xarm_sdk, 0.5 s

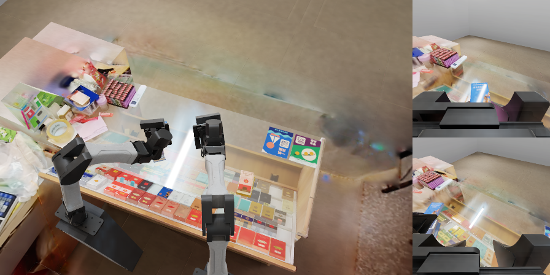R 488 -40 129, 64 48 -59, 60 -80 0, 67. L 444 161 95, 83 41 -38, 47 -88 8, 49. Camera -100 -317 1223, 47 22 -86, 42 -91 0
right.set_servo_cartesian([488.3, -40.4, 128.7, -179.7, -53.7, 36.5])
right.set_gripper_position(765)
left.set_servo_cartesian([444.4, 161.0, 95.2, 168.4, -67.0, 38.6])
left.set_gripper_position(561)

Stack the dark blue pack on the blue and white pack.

right.set_servo_cartesian([482.8, -39.0, 132.7, -179.5, -53.1, 38.4])
right.set_gripper_position(763)
left.set_servo_cartesian([393.8, 152.9, 81.2, 166.2, -68.0, 51.5])
left.set_gripper_position(492)
